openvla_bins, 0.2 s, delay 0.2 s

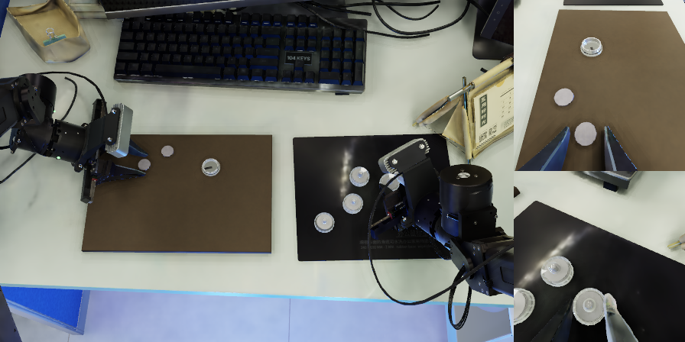R 214 22 896, -35 -36 86, 87 -46 16, 29. L -192 -13 920, 82 24 52, -2 92 -40, 32. Camera 861, -3 -39 -92

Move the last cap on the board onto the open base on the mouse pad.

128 129 128 126 128 130 123 128 128 128 128 128 128 95
